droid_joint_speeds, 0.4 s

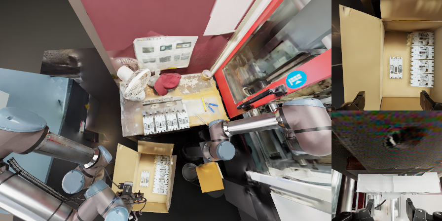R joints -6 -58 105 -224 -64 90, 163 -1209 320, 32 -95 -6, 0 -6 100, 54. L joints -51 -115 139 -114 -90 54, -131 170 122, 0 0 -100, -25 -97 0, 88. Camera 76 -3 974, 31 -14 -94, -17 -98 8

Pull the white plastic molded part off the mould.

[0.01, -0.02, -0.04, 0.13, 0.01, -0.01, 0.38, 0.00, 0.00, 0.00, 0.00, 0.00, 0.00, 0.00]
